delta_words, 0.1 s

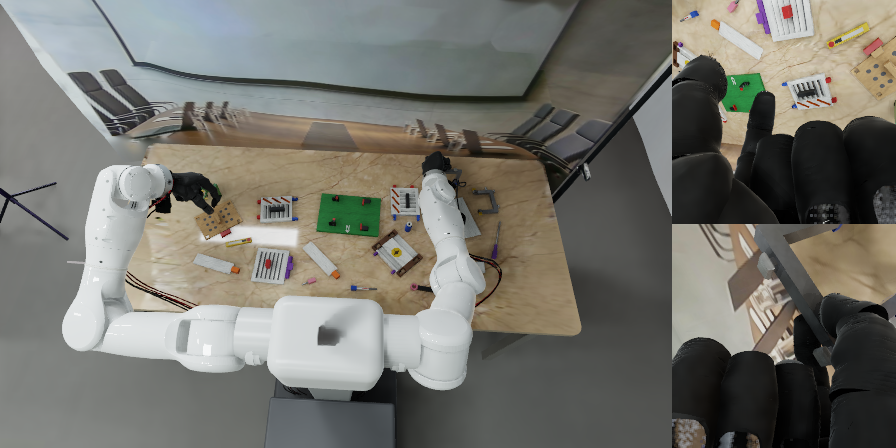R 363 1200 850, 29 92 28, -2 29 -96, 11, tips 13 -134 184, 14 -155 183, -3 -130 114, 11 -124 105, 25 -126 96. L -346 947 554, 60 65 -45, 2 56 83, 30, tips -19 136 202, -15 166 189, -25 138 99, -4 131 97, 12 130 94. Camera 1308, -1 88 47, 100 1 0

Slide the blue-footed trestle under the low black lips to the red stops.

R down 2 near 1 tipaway 0 close 11t500500500i500500500 L right 0 tipaway 0 close 2t500500500i500500500
